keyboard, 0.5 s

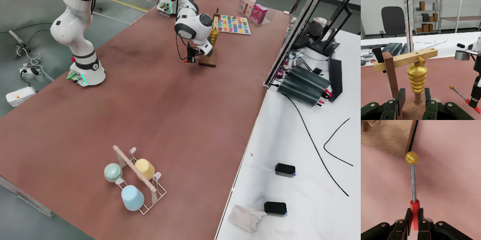R 109 764 1049, -9 92 37, 17 39 -91, 14. L 133 580 1283, 72 34 -61, -64 0 -77, 36. Camera 859, 6 80 59, 100 -7 0

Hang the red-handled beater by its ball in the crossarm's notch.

R> d23 r21 s12 i9 q9 l12 x14 L> x1
